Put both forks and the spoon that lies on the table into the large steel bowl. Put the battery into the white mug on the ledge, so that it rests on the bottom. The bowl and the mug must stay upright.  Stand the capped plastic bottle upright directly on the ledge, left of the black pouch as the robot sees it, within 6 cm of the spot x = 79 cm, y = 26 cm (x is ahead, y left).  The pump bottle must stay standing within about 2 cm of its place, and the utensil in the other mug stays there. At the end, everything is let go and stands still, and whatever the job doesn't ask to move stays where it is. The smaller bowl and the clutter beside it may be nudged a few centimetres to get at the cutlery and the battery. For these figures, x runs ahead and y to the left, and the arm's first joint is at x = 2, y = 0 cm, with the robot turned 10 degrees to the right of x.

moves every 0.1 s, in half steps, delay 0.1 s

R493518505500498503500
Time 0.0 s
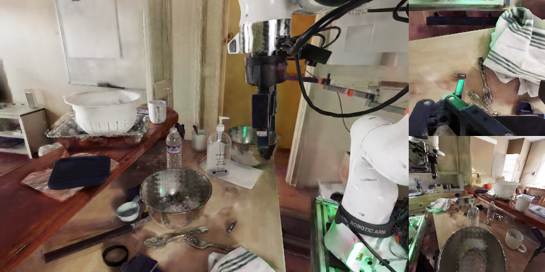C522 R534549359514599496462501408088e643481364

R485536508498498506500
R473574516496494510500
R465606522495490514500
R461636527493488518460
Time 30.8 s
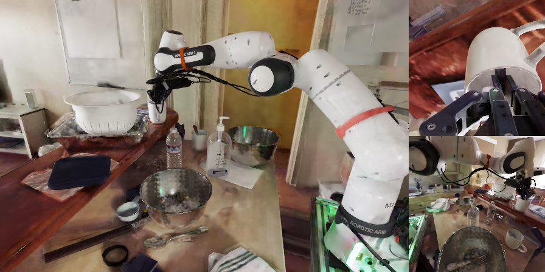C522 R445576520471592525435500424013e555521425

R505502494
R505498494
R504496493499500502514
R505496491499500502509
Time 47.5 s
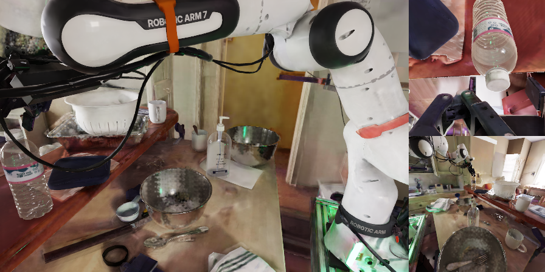C522 R407545354455588515468500405063e554498373

R591430484513488476500
R622442482519480466500
R648488483523474456461
R658528486525472450461
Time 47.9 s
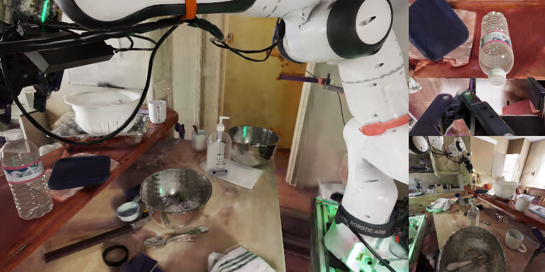C522 R422535352465592519475510404060e559493372

R650582498525470447464
R639618508525468444473
R620642517522468445483
R606654521522468445493
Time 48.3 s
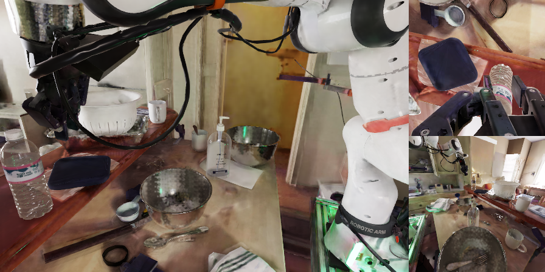C522 R442549352487595527494526404023e563490371

R592656522519468445500
R581656523516468445500
R568658525513468445500
R560660526513468445500
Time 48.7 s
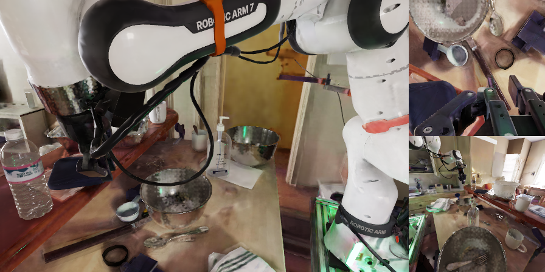C522 R456573354510594534516532407023e560492370

R553658530512470444500
R550658533512470444500
R548652539510470445500
R545646542509470444500
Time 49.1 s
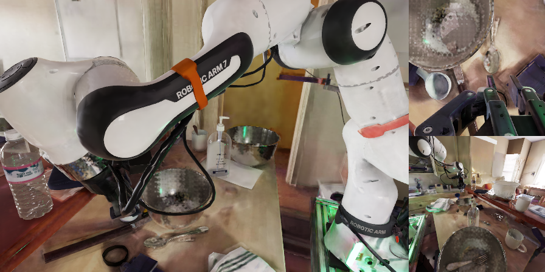C522 R467597359531586540537527411023e552500370

R540622543508474451500
R533602542506478457500
R517570536505482467500
R508546531504486474500
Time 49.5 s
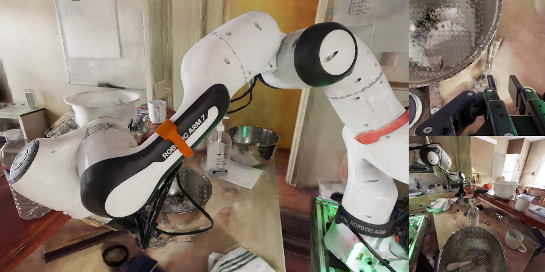C522 R476616365546577545552518416023e545509370

R496520520503490484500
R488504511504492493500
R483496507505494497500
R482494505504496498500
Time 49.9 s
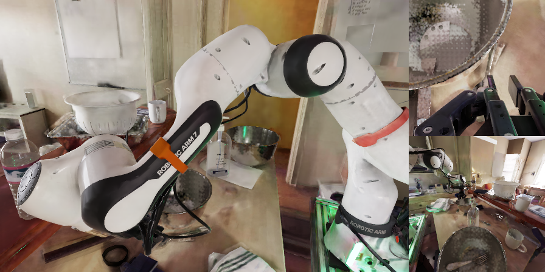C522 R477619367549574545555514418023e543513370

R483494504504496498500
R485496505504496498500
R486498504504496498500
R490502502
